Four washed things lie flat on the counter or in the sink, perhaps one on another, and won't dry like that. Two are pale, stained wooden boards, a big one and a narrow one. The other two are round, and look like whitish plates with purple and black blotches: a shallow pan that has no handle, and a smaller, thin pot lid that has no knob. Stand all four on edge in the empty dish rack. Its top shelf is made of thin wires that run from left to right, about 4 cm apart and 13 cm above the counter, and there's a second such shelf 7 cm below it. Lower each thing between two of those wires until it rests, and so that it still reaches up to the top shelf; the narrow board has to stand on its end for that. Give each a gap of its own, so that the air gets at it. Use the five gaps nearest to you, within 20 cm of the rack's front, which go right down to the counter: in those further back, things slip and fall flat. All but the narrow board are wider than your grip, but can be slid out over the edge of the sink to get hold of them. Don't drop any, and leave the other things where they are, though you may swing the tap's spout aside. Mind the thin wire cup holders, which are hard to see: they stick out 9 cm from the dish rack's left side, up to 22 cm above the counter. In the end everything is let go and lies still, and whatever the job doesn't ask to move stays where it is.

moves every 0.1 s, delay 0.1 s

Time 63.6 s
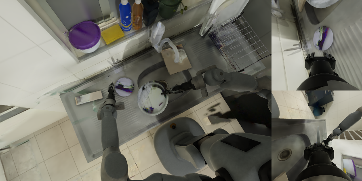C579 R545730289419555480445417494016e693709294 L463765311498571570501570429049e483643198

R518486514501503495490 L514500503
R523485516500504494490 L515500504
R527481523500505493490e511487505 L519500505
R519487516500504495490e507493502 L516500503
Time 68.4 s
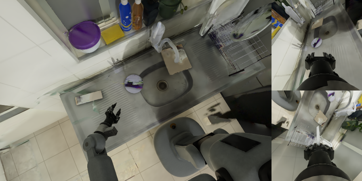C579 R651651360487590541421466551016e728611278 L475741273530568567546551428048e489654145

R534486521502510496490 L490482471501495489500
R535492521501510496490 L491488485501497494500
R536496521499511496490 L492494498
R535503520497511496490e488484497 L496496502
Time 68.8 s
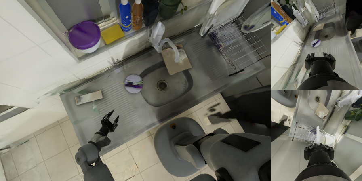C579 R663646368499590544427470561016e725605275 L472736262536563569557544430048e495666136

R533509519496511497490e487485499 L497497502
R529517517495510498490 L497498502
R527523516493510499490 L498498501
R522530512491509500490
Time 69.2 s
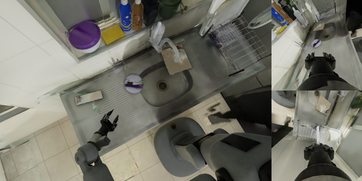C579 R674651375506592538434475571016e720600275 L472736262536563569557544430048e495665136

R520533510491509500490e483492510
R516534508491508500490e481490510
R518533508491507499490
R516534508491507500490
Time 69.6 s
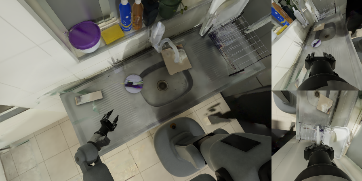C579 R678664378508596525442484580016e714599280 L472735262536563569557544430048e495665136

R515536507491507500490
R515533506491507500490e480500517
R513527505492506500490e478496514
R515519506495505499490
